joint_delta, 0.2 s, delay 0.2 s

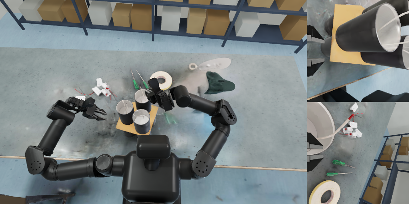R joints -94 -36 66 -116 -133 44 -60, 452 48 348, 63 52 -58, 64 -77 1, 11. L joints 87 79 101 -119 49 15 -86, 308 323 270, -5 -70 -71, -100 8 0, 28. Camera -139 -14 1281, 49 2 -87, 5 -100 0

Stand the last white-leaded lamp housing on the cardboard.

R535496486474519498497489 L500500500500500500500501
